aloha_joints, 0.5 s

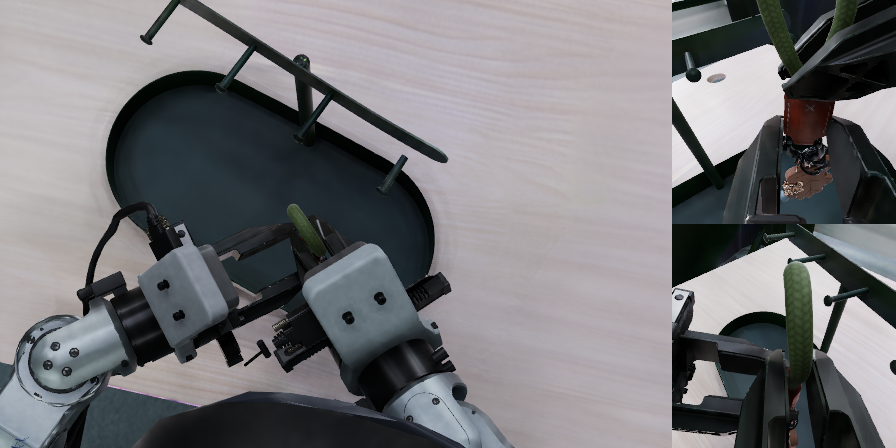R joints -22 -23 50 -38 26 40 -20, 221 60 195, 66 66 -36, 71 -70 1, 9. L joints 12 32 -11 -17 -14 -11 -31, 216 65 165, 65 -74 -17, -76 -65 -8, 23. Camera 114 16 807, 19 5 -98, 25 -97 0
[0.214, 0.555, -0.197, -0.295, -0.242, -0.188, -0.549, 0.28, -0.389, -0.399, 0.873, -0.663, 0.454, 0.704, -0.345, 0.11]

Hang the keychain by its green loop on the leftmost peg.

[0.214, 0.552, -0.195, -0.298, -0.242, -0.186, -0.561, 0.00, -0.386, -0.393, 0.874, -0.658, 0.449, 0.698, -0.339, 0.51]
